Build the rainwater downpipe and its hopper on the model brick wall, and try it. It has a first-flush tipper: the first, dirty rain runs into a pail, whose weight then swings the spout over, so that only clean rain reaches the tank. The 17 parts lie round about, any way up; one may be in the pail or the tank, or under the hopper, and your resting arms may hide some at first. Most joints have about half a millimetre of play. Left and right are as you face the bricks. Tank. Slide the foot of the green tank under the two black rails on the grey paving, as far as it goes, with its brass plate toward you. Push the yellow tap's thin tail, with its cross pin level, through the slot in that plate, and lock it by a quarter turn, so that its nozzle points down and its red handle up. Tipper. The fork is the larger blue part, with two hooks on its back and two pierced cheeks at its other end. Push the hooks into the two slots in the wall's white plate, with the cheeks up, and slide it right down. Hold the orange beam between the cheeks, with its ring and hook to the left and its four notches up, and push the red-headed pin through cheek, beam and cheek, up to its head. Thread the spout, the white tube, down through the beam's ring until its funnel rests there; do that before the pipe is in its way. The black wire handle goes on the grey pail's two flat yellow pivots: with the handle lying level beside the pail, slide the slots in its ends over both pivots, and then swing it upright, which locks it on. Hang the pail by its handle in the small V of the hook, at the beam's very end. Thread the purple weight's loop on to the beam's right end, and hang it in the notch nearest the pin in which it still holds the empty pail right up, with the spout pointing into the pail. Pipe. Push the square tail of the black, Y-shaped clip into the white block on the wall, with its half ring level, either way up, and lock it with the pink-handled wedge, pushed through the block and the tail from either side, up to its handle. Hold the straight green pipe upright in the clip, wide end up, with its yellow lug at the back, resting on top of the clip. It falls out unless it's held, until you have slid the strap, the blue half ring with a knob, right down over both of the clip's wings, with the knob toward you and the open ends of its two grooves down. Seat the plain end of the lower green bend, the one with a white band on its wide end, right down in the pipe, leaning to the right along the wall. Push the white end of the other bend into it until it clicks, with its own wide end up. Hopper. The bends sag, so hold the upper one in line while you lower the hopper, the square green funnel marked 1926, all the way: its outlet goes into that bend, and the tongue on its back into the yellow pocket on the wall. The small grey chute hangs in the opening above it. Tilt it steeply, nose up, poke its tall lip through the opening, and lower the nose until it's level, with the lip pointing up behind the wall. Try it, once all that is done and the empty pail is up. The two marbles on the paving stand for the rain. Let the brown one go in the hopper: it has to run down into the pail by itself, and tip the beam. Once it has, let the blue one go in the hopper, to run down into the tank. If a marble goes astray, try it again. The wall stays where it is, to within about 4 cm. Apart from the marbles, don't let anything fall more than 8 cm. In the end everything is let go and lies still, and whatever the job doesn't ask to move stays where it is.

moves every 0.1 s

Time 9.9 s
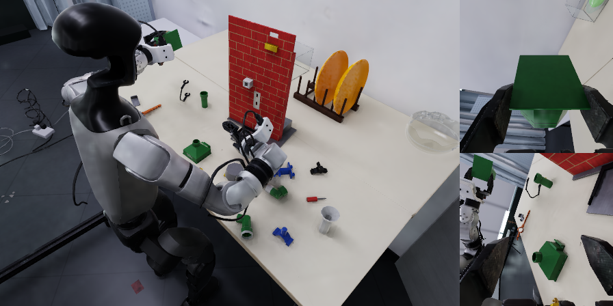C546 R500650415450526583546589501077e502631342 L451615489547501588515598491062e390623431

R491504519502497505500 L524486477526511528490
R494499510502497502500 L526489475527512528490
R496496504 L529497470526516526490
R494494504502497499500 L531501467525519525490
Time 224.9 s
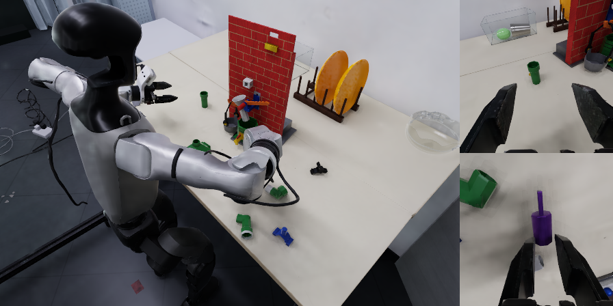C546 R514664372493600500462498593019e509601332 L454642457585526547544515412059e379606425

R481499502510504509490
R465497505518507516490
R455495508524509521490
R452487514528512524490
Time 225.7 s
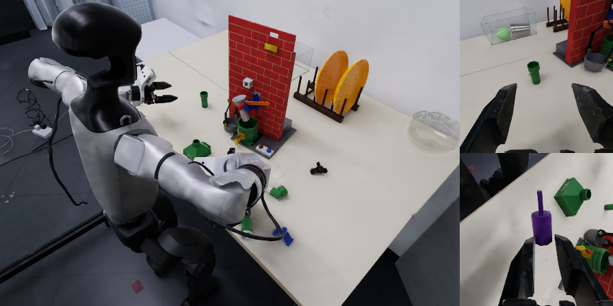C546 R492655379462574556502440580019e501596317 L454642457585526547544515412059e379606425

R484460529528521523490
R497459530528523522490
R506460528527525522490
R519462526525527520490
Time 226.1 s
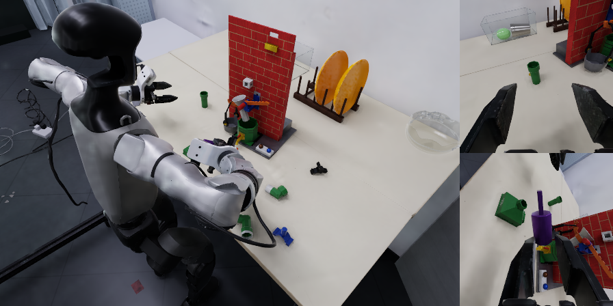C546 R491638392469535588541421546019e499595315 L454642457585526547544515412059e379606425

R526464524524528520490
R536470521523530520490
R542474519522531520490
R550482516519532520490
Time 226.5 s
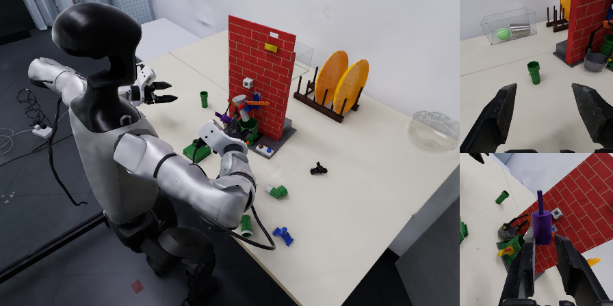C546 R504626400499504600568426503019e500598316 L454642457585526547544515412059e379606425

R554489513518533520490
R556499512515534521490
R557508511513534522490e510534516
R552520514508532524490e509538521
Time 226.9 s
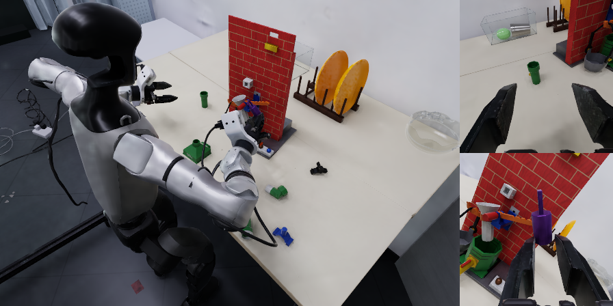C546 R522627405539492592578449463019e504608322 L454642457585526547544515412059e379606425

R547526517506531524490
R534523521503524519490
R523522522501517515490
R513513521500510508490
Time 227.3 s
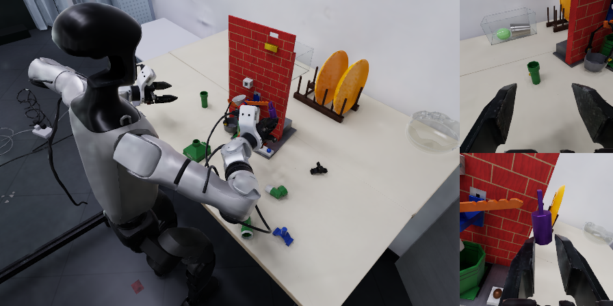C546 R532636414562502578575469441019e507619333 L454642457585526547544515412059e379606425

R507507520500506504490
R503501512
R501499505
R500497501
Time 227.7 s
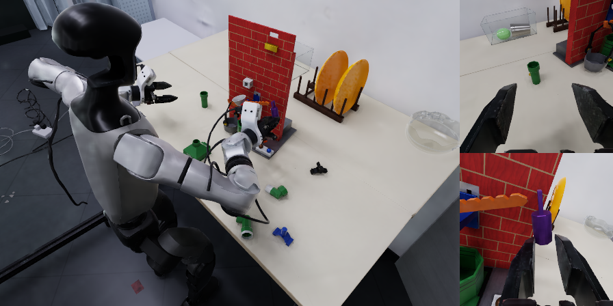C546 R534638417566504575573471438019e507621338 L454642457585526547544515412059e379606425

R499496502
R498496502
R498495502
R498496502
R498497502
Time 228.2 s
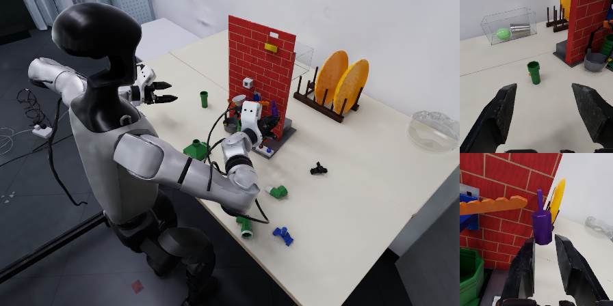C546 R534638417566504575573471438019e507621338 L454642457585526547544515412059e379606425

R499498501
hold
hold
hold
R499499501501499498490
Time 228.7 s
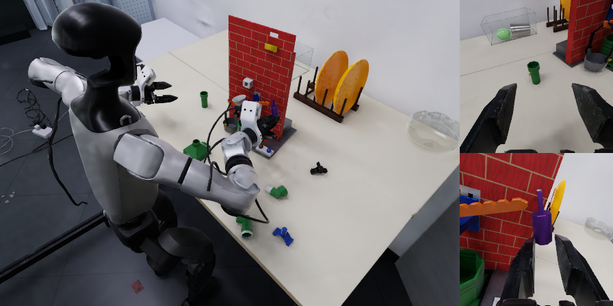C546 R534637418566503575573471438019e507621338 L454642457585526547544515412059e379606425

R498499502502499497490
R498501502503499497490
R498504501502499497490
R498505500502499497490
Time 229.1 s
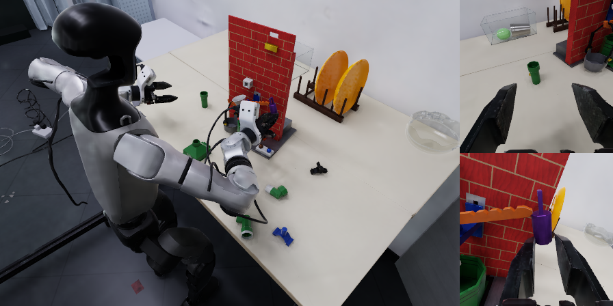C546 R533636419564497577573470438019e507622338 L454642457585526547544515412059e379606425

R498504500502499497490
R499504500
R499504500
R499505499
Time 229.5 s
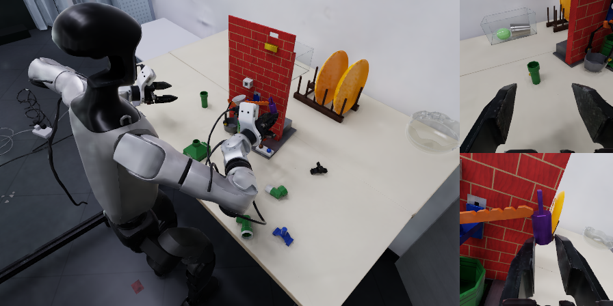C546 R533636419564493577572470438019e506623339 L454642457585526547544515412059e379606425

R499505499
R498504499
R499504500
R499503500
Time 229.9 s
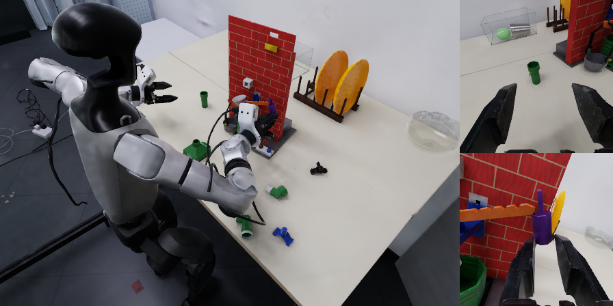C546 R532636419563494577572470438019e506624339 L454642457585526547544515412059e379606425

R500502500
hold
hold
R501502499
R501502499498500501490
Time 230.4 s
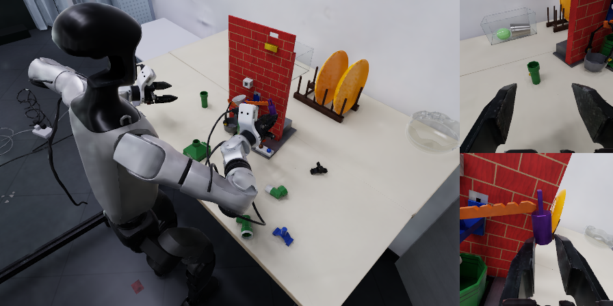C546 R532637419563494577573470438019e506624339 L454642457585526547544515412059e379606425

hold
hold
R500497500
R501497500
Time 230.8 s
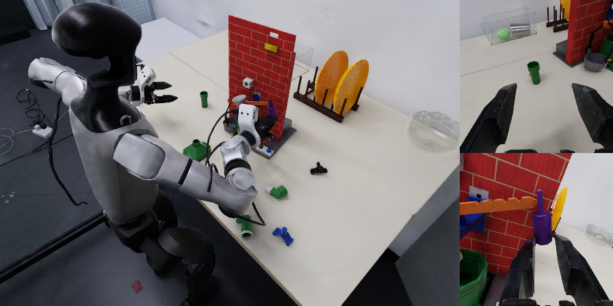C546 R532638419563496577573469439019e506624338 L454642457585526547544515412059e379606425

R501497500
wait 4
R500500500
hold
R500501501
R499501501501499500490
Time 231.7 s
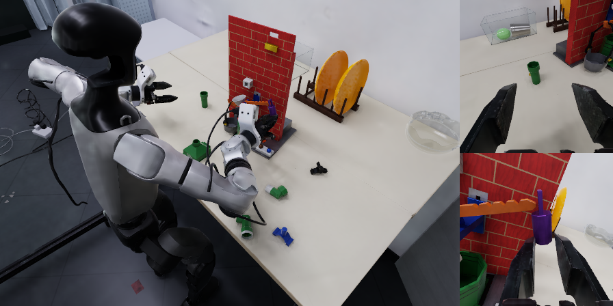C546 R533637419563496577573470439019e506623338 L454642457585526547544515412059e379606425

R499501502
R497501502
R497502502
R497503502
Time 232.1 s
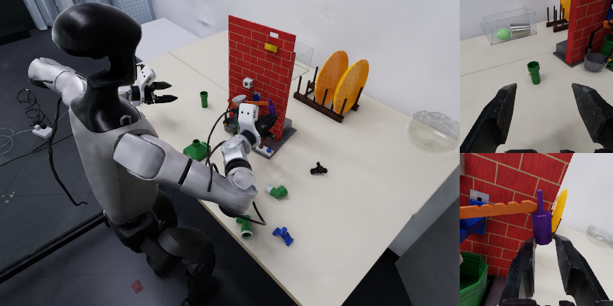C546 R532637419563495578573470439019e506624339 L454642457585526547544515412059e379606425

R495504504
R494504504
R494505505
R493505505
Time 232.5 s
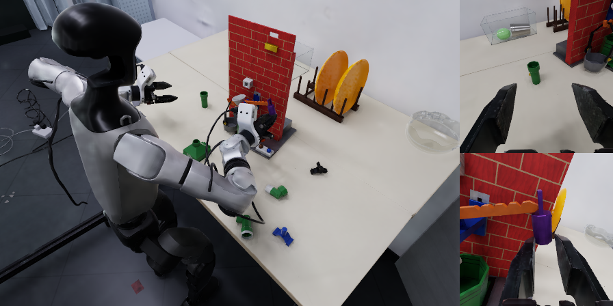C546 R532637420564495576572470437019e506624340 L454642457585526547544515412059e379606425

R500500500500500500490
hold
hold
hold
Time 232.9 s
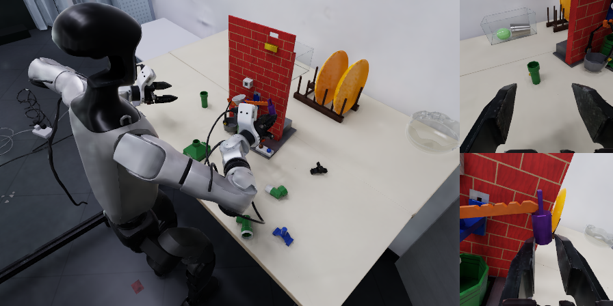C546 R532637420564495576572470437019e506624340 L454642457585526547544515412059e379606425

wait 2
R500500500
R501500500
R501501499
R502501498500499501490
R502501498
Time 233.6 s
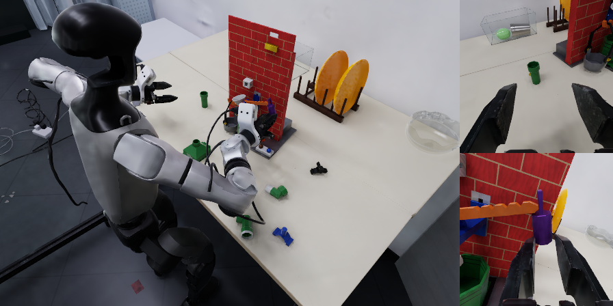C546 R532637420563495577573471439019e506624339 L454642457585526547544515412059e379606425

R502502498
R502501498
R502501498
R502501498
R501501498
hold
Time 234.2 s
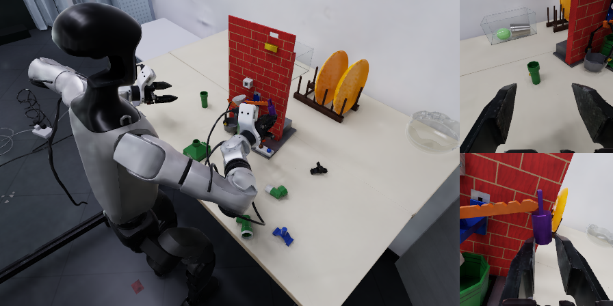C546 R532638419563496578574471439019e506624339 L454642457585526547544515412059e379606425

hold
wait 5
R499499500
R499500501
R498500501499500500490
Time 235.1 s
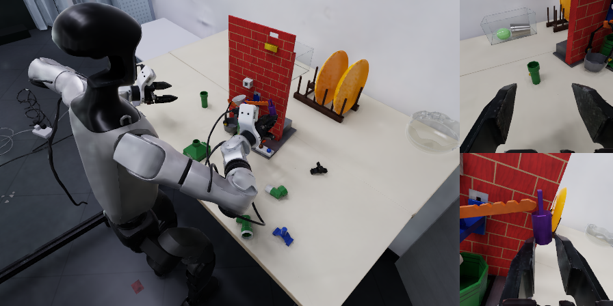C546 R532637419564495577573471438019e506624339 L454642457585526547544515412059e379606425

R498501502
R496501503
R496501504
R494501506
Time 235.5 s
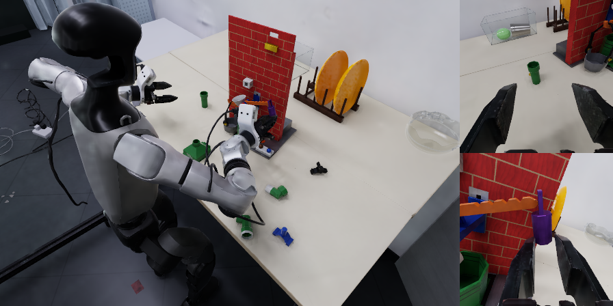C546 R532638419564496576572471437019e506624339 L454642457585526547544515412059e379606425

R494501506
R493502506
R500500500500500500490
hold
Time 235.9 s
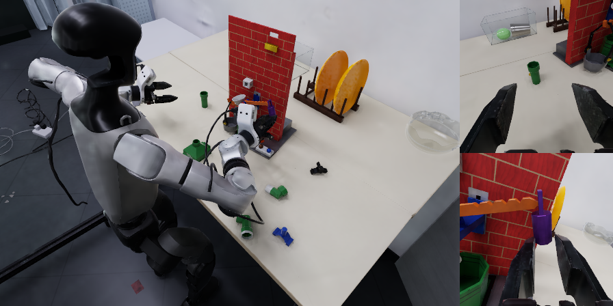C546 R532638419565496576572471436019e506625340 L454642457585526547544515412059e379606425

hold
hold
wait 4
R500498500
R500496499500499500490
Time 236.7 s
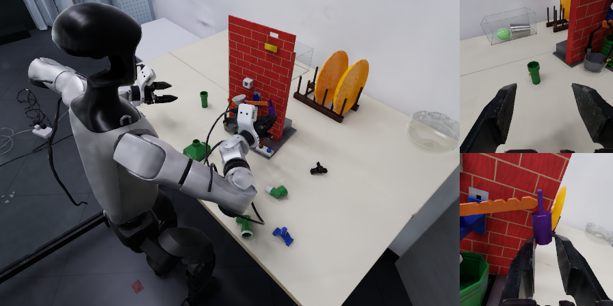C546 R532638419565496576572471437019e506624339 L454642457585526547544515412059e379606425

R500497499
R501497499
R501498500
R501498500
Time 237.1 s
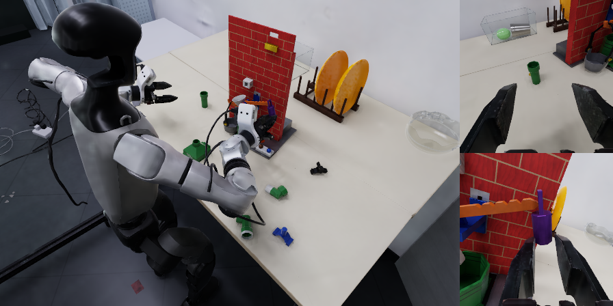C546 R532638419564496577573471438019e506624339 L454642457585526547544515412059e379606425

R501498500
R501498500
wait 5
R502500500500499499490
R503500499500498498490
R503500499
hold
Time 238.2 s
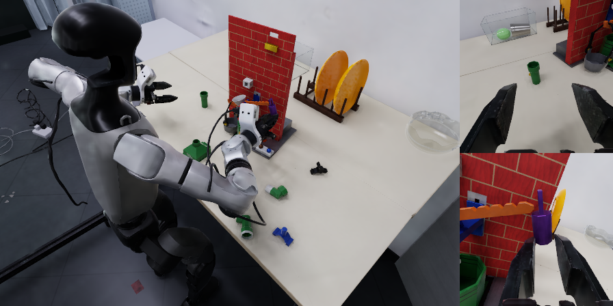C546 R533637419563495577573470438019e506623338 L454642457585526547544515412059e379606425

hold
hold
hold
hold
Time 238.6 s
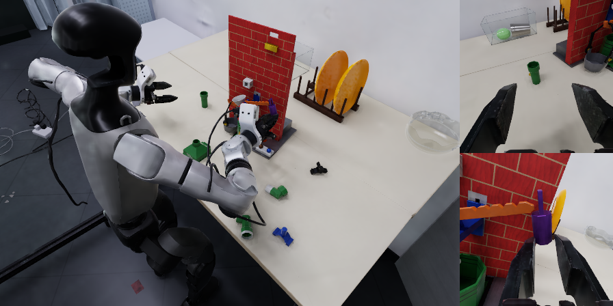C546 R533637419563494578573470439019e506623338 L454642457585526547544515412059e379606425

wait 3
R500500500
hold
hold
R499500501499501501490
R498501501
R498500502
